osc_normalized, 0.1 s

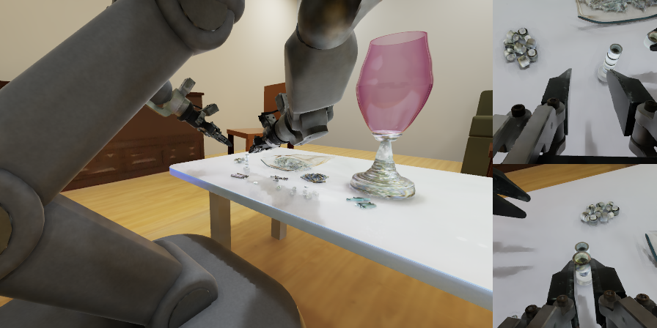R 274 95 75, 23 86 -45, 97 -26 0, 14. L 237 181 97, 76 -21 -61, -26 -97 0, 29. Camera -287 -452 217, 68 70 -23, 72 -70 0

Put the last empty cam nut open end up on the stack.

[0.013, 0.042, -0.002, 0.000, 0.000, 0.000, 0.77, 0.000, 0.000, 0.000, 0.000, 0.000, 0.000, 0.34]
